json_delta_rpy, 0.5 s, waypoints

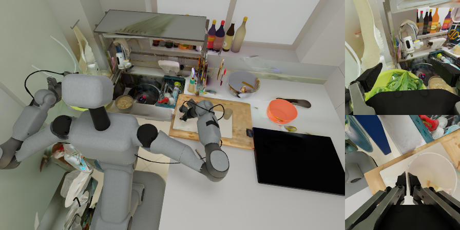R 323 -344 285, 28 42 -87, 87 -50 3, 9. L 417 324 523, 93 -26 -26, -27 -96 -1, 100. Camera -383 -387 1336, 57 8 -82, 15 -99 0

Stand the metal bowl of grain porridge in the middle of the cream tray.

{"right": {"position": {"x": 1.4, "y": 8.9, "z": 44.7}, "rotation": {"roll": -1.9, "pitch": -0.4, "yaw": 4.8}, "grip": 0.34}}
